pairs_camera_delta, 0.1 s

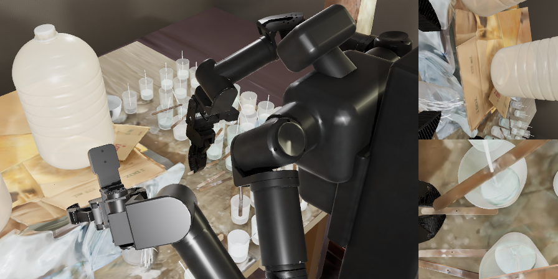R -43 91 1663, -13 82 55, 57 52 -64, 9. L -228 132 1121, -33 -2 94, 92 -24 31, 105. Camera 1114, 0 -79 -62

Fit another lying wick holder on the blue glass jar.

R: position x=+1 y=-8 z=-10 rotation rx=-0.5 ry=-0.1 rz=+0.2 grip=-3
